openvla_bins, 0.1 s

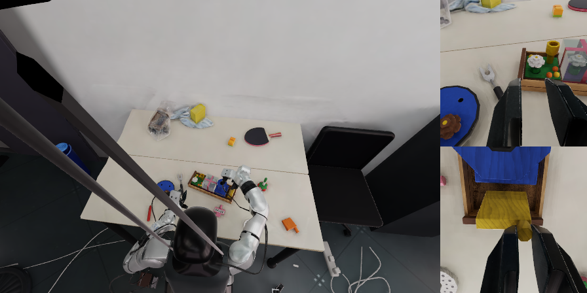R 76 207 1028, -18 55 81, 38 -72 58, 12. L -180 219 974, 25 -57 78, 96 23 -14, 21. Camera 1012, 3 -62 -79

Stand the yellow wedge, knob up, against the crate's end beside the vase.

128 129 130 128 128 128 0 128 128 128 128 128 128 64
